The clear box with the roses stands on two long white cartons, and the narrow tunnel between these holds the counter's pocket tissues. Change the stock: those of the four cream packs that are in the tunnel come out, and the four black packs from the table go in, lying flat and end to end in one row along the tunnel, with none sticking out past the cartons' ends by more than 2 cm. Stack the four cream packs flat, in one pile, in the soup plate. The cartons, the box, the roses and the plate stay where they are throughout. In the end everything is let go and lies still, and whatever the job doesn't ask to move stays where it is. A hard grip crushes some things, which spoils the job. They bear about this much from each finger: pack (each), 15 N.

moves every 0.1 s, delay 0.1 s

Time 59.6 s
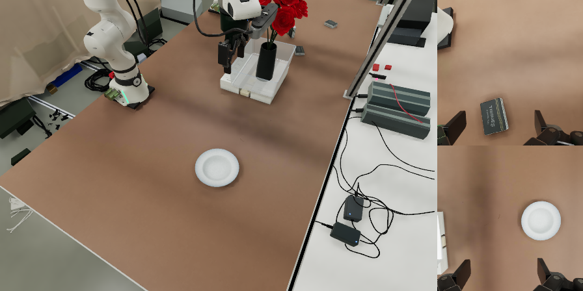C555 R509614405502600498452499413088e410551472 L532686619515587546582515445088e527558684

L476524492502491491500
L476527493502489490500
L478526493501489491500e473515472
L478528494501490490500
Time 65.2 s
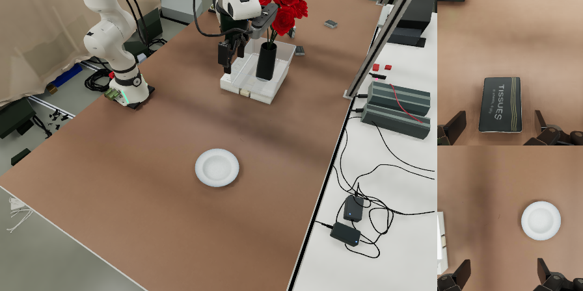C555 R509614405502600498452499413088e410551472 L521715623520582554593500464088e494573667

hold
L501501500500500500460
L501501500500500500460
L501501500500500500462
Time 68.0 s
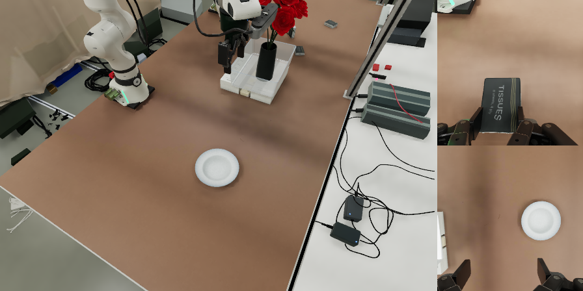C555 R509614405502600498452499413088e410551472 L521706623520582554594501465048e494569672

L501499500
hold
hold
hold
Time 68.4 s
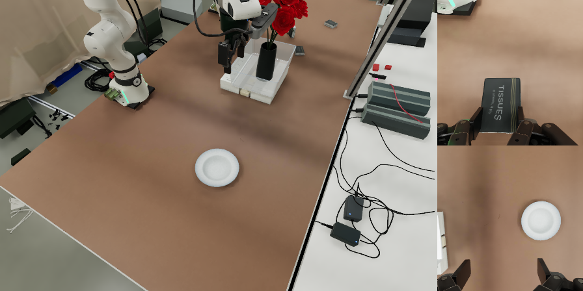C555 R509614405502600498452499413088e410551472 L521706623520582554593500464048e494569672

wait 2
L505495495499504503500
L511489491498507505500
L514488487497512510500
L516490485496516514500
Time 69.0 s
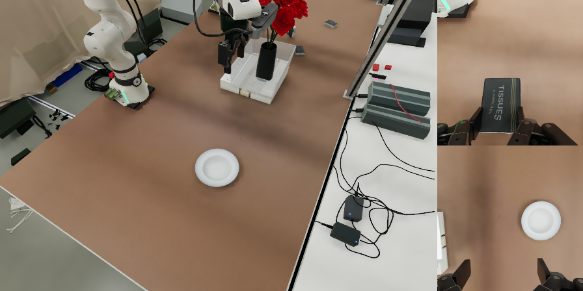C555 R509614405502600498452499413088e410551472 L523704622521582553591503458048e495568673

L518495484495520518500
L519500483493524519500
L519503482493526520500
L518504482492527519500
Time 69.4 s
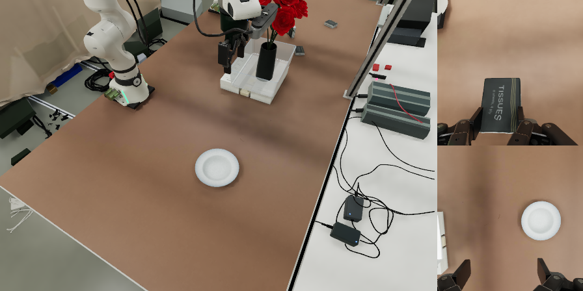C555 R509614405502600498452499413088e410551472 L529702617517587545577517439048e500564675

L517505482492528519500
L516505481491528518500
L515505481491529517500
L515505481490529517500
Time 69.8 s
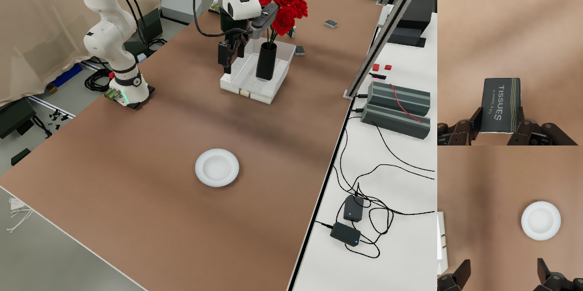C555 R509614405502600498452499413088e410551472 L536703612512593534549524416048e506562677

L515505481490530516500
L516504481490530515500
L516504480489530514500
L516504480489530513500
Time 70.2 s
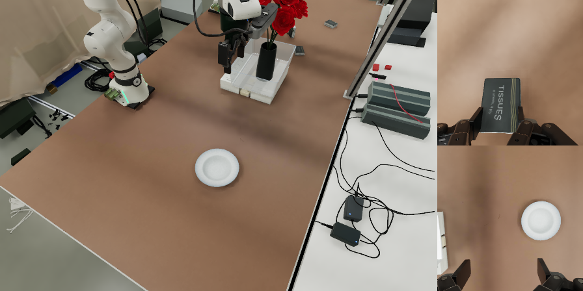C555 R509614405502600498452499413088e410551472 L542704607508597524517522404048e511560679

L515504479489530512500
L514504479488529512500
L513505479488529512500
L513505479487529511500
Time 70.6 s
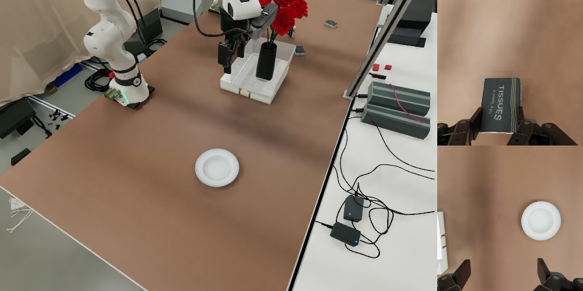C555 R509614405502600498452499413088e410551472 L548705602503599513484514402048e515560679

L514504479487530510500
L515504479486530509500
L516504479486530508500
L517504479486530507500
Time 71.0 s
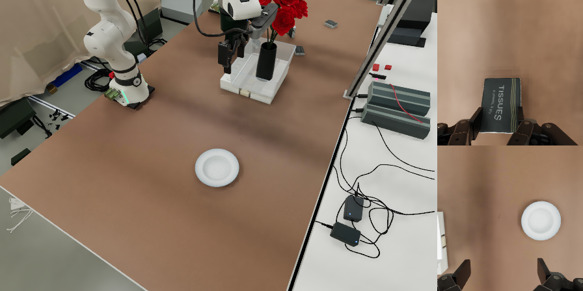C555 R509614405502600498452499413088e410551472 L553706597497600502453500412048e519560679

L518505479486529506500
L518506479485529504500
L519507479485529503500
L520509479485529502500
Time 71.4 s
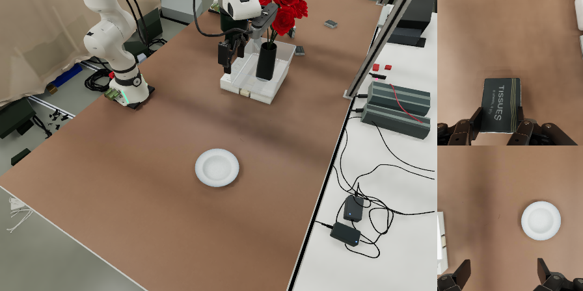C555 R509614405502600498452499413088e410551472 L557705593492599492430488429048e524560679

L521511478485529501500
L522511476484529500500
L523512474484528499500
L523512472483528498500
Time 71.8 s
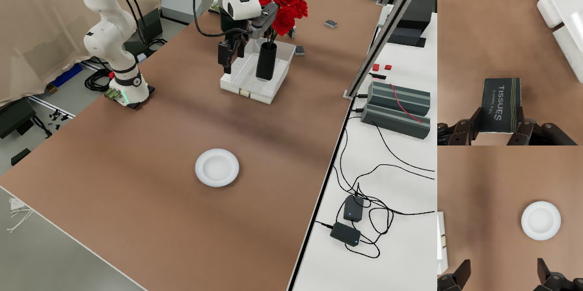C555 R509614405502600498452499413088e410551472 L562705590487597481412479457048e531562678

L523513471483527498500
L523514470483527497500
L521514470483525497500
L520515470484523497500
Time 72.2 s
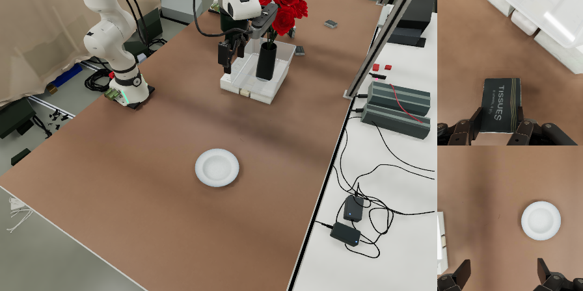C555 R509614405502600498452499413088e410551472 L567706585482594471403478490048e539565677

L517515470484521496500
L516515470484520496500e544526493
L514516470483520496500e545527495
L513516469483519496500
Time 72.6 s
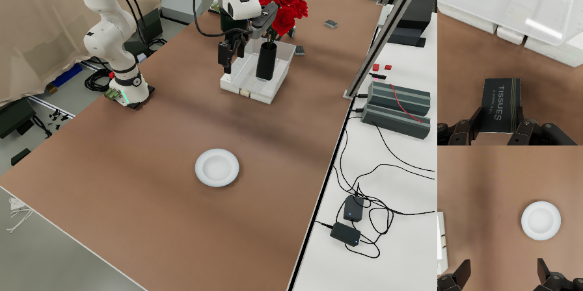C555 R509614405502600498452499413088e410551472 L570708579478590463403484519048e548569677

L512517469483518495500
L509517468483518495500
L504518467484514496500
L502519465486511497500
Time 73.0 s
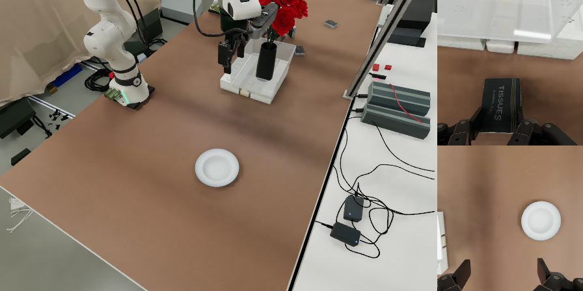C555 R509614405502600498452499413088e410551472 L571710573474586455410495543048e556574677

L500519463490505499500
L498518461494500500500
L497513466496497501500
L496509471497496501500
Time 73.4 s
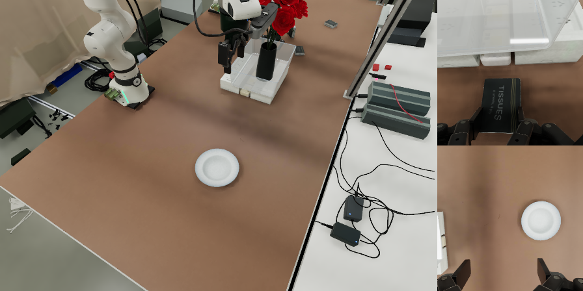C555 R509614405502600498452499413088e410551472 L569713566472583452413500550048e561579674

L499508479498496501500
L503507486499495502500
L506507490499495502500
L507508492499494502500
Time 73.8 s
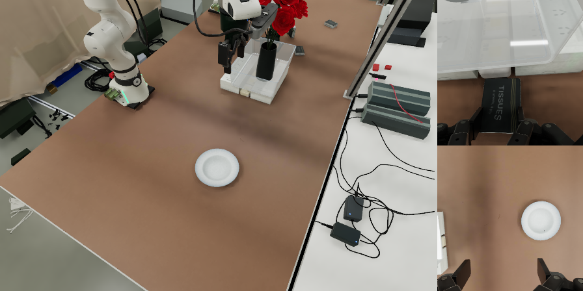C555 R509614405502600498452499413088e410551472 L567713563472583451414501551048e561581672

L507509492500494502500
L506509492500494502500
L505508493500495502500
L503506494500496502500
